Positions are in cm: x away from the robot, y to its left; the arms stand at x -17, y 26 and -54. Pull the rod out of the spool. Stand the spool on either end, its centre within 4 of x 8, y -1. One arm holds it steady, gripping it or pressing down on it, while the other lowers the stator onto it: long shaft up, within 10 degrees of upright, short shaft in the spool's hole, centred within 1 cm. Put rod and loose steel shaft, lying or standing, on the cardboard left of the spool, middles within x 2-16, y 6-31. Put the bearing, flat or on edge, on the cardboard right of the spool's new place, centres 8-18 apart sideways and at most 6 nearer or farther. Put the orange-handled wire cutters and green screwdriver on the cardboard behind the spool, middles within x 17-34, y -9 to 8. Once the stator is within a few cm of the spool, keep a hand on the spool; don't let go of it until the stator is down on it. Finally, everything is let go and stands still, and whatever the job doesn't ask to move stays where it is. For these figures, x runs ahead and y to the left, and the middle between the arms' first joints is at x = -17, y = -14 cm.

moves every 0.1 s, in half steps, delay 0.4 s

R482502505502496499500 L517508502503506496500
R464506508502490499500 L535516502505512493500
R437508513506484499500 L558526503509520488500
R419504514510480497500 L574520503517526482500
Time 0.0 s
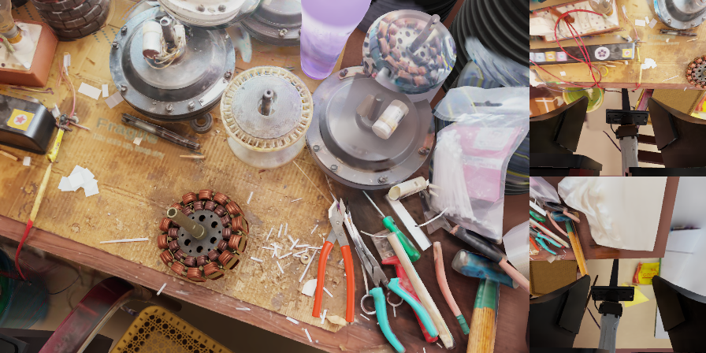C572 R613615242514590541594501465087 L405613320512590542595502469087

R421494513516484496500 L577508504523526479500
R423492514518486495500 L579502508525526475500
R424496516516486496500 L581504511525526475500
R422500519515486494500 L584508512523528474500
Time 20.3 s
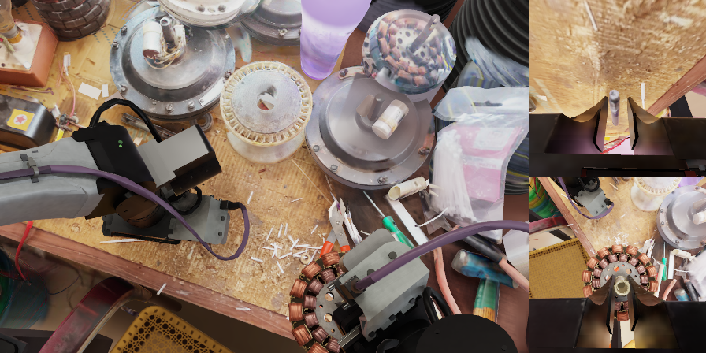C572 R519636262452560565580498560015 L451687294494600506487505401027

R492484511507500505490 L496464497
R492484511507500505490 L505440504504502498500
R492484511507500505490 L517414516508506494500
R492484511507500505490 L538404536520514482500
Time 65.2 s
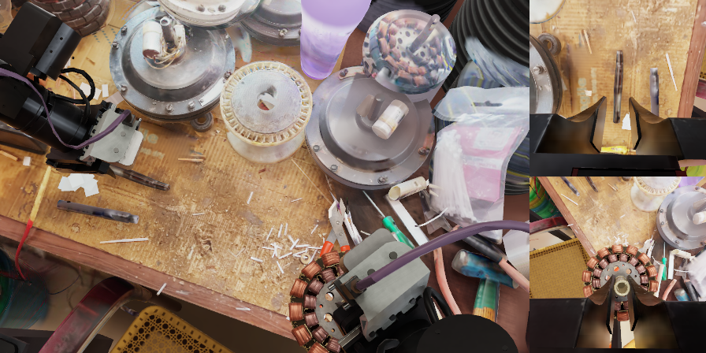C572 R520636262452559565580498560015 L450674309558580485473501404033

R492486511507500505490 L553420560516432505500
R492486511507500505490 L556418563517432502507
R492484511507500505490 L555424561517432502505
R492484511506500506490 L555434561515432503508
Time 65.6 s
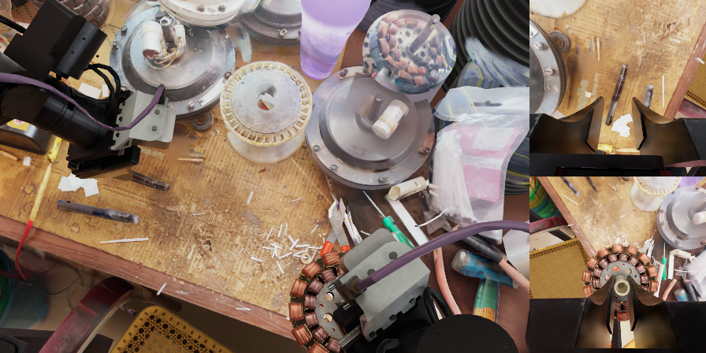C572 R520636262452559565580498560015 L456671309555583492494495400040

R491486509506500506490 L555444561514430504505
R491486509507500505490 L555454559511430503506
R491484509507500505490 L553458556509430504500
R492484511507500505490 L554460557509430504505
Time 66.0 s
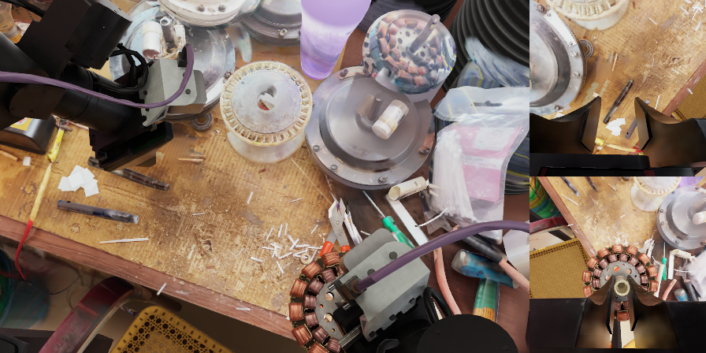C572 R520636262452559565580498560015 L465661314551586509523497403049

R492484511507500505490 L557460560510430501500
R492486511507500505490 L555468559512432501506
R492486511507500505490 L548474556513438500500
R492486511507500505490 L542478552513446500500
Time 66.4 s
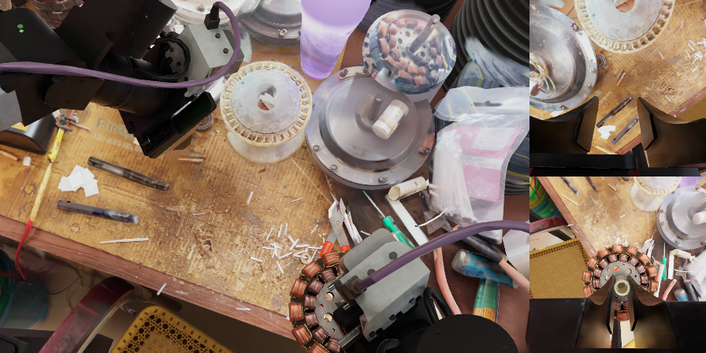C572 R520636262452559565580498560015 L474657319544587523548499412056

R492486511507500505490 L527476542512458498500
R492486511507500505490 L523474538512464498500
R492486511507500505490 L522472536514468497500
R492484511507500505490 L527472538514470497500
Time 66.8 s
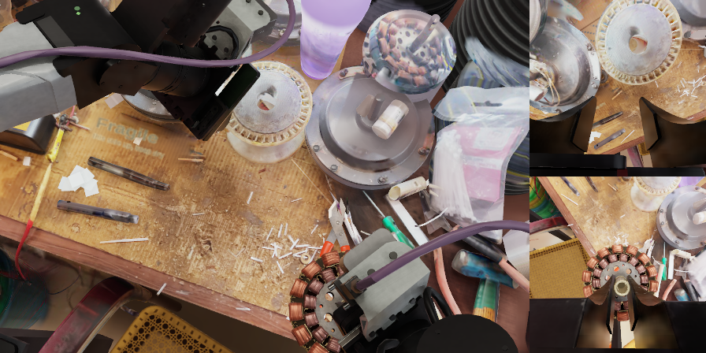C572 R520636262452559565580498560015 L483656325536588532568499427062

R492486511507500505490 L525476534515474499500
R492486511507500505490 L522478532515474499500
R491484509507500505490 L521476530515476499500
R491486509506500506490 L522474532515476499500
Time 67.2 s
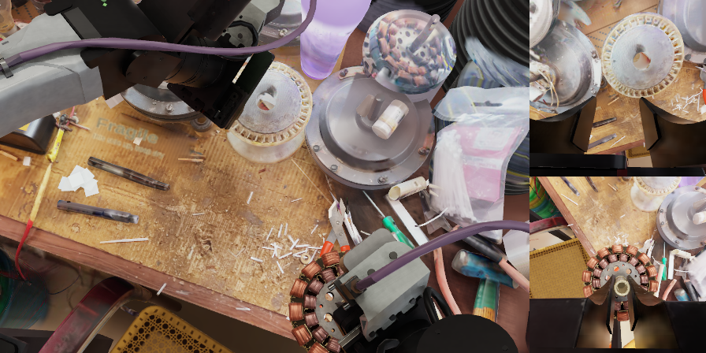C572 R520636262452559565580498560015 L487656328531588537577499436062

R492484511506500506490 L522474532514478497500
R492486511507500505490 L515476528515480499500
R492484511507500505490 L510478522515484499500
R492484511507500505490 L509476520515486499500
